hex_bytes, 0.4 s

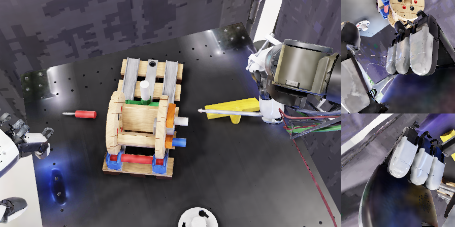R 181 635 354, -21 93 -30, -9 -33 -94, 11, tips 33 88 68, 33 51 73, 25 75 6, 39 75 -6, 52 74 -22. L -203 548 205, 55 83 3, 35 -26 90, 59, tips 21 -111 72, 20 -26 75, 23 -72 9, 39 -70 -3, 56 -67 -12. Camera 698, 0 87 49, 100 0 0

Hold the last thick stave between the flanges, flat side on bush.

78EA4078D66F7E5871FFF8008008008008008008008008008008008008008008007EE75E8B38FB84193D4E0800800800800800800800800800800800800800800800
